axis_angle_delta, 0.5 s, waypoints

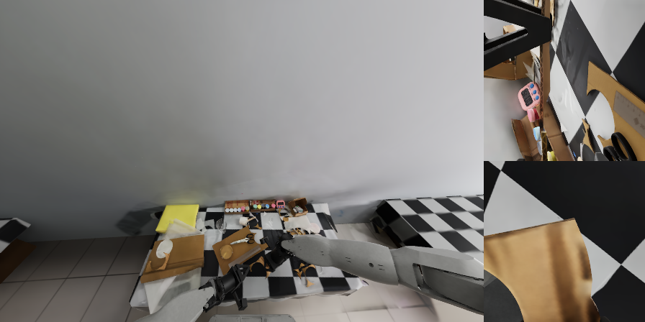R 338 -74 120, -21 36 -91, 47 -78 -41, 32. L 321 35 147, 48 -77 -42, -21 37 -91, 31. Base. Camera 156 60 973, 77 0 -64, 0 -100 0

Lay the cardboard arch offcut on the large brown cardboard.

right position: 0.0 0.0 0.0; gripper: 2.6
left position: 0.7 -1.2 -0.7; rotation: -0.99 -0.03 -0.15 0.1; gripper: 3.2
base: 0.0 0.0 0.0
